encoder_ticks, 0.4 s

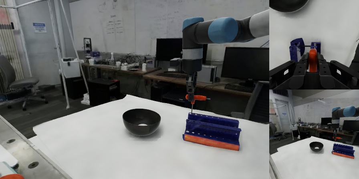R joints -198 -66 81 -101 -91 -40, 645 -73 160, -7 0 -100, 38 -92 -2, 16. Camera 321 538 405, 71 -64 -31, -67 -74 -2
-204,1299,2969,895,1010,1590,16

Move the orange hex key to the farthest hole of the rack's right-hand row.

-210,1306,2975,889,1018,1582,0
